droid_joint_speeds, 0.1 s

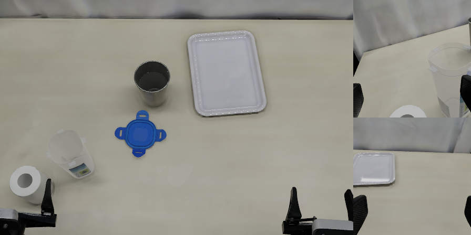R joints -3 -1 1 -1 19 -3, 178 -303 193, 96 -2 -26, -1 -100 4, 99. L joints -1 -2 1 5 18 5, 180 299 202, 97 2 -24, -3 -98 -19, 99. Camera 16 -19 994, 37 1 -93, 3 -100 0

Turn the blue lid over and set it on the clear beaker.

[0.05, 1.34, -0.36, 0.07, -0.38, -0.09, 0.20, -0.37, 1.08, -0.39, 0.10, -0.24, -0.11, 0.00]
